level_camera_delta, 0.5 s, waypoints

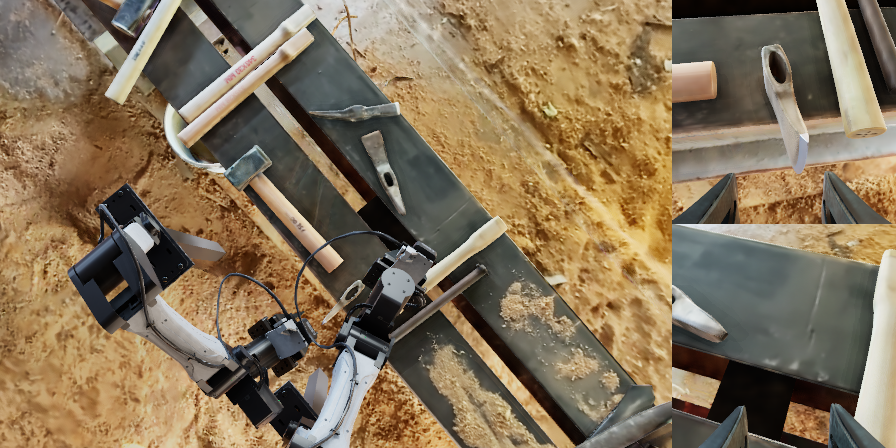R 134 1275 40, 39 68 62, 84 0 -54, 39. L -58 1282 -86, 67 62 42, 56 -4 -83, 42. Camera 1362, 0 100 8, 100 0 0

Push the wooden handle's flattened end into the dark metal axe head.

R547506482505529495499 L508499498509504497499
